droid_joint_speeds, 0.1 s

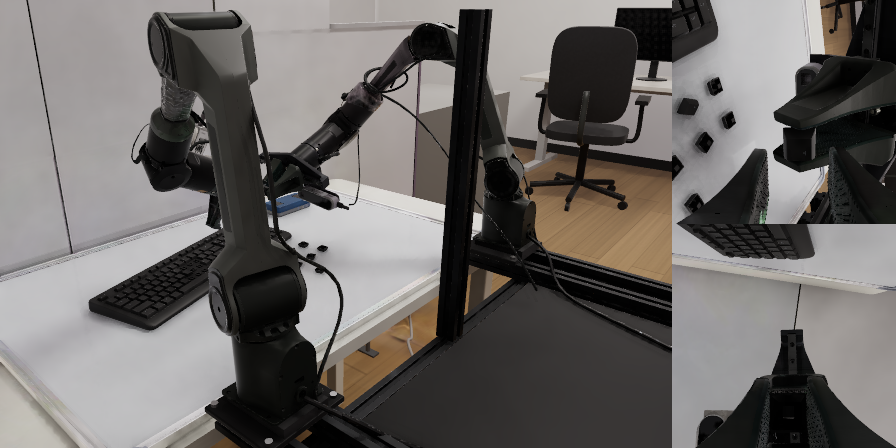R joints 18 113 -61 88 61 35, 319 0 159, 0 93 -37, -99 -6 -15, 16. L joints -15 100 -49 -91 54 55, 314 39 175, 16 -89 -42, -12 -44 89, 26. Camera -427 667 480, 61 -70 -36, -75 -66 0

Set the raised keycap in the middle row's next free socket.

[0.00, 0.00, 0.00, 0.00, 0.00, -0.01, 0.91, -0.05, 0.10, -0.09, 0.02, 0.01, -0.01, 0.73]
